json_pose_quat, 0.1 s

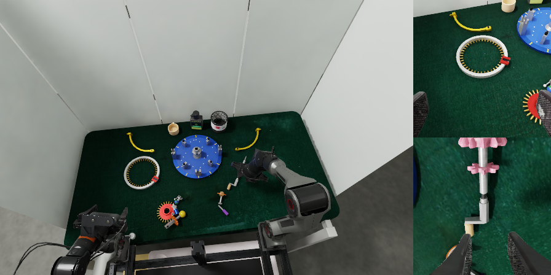R 236 -224 93, 11 23 -97, -42 -87 -25, 33. L 90 284 258, 82 -10 -56, -16 -99 -6, 100. Camera -141 -42 1051, 53 -3 -85, -8 -100 -1
{"right": {"position": [0.236, -0.224, 0.093], "rotation": [0.125, -0.966, 0.222, -0.027], "gripper": 0.033}, "left": {"position": [0.090, 0.284, 0.258], "rotation": [0.012, 0.880, -0.084, 0.467], "gripper": 0.100}}

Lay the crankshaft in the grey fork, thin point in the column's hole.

{"right": {"position": [0.243, -0.218, 0.071], "rotation": [0.130, -0.965, 0.228, -0.028], "gripper": 0.031}}
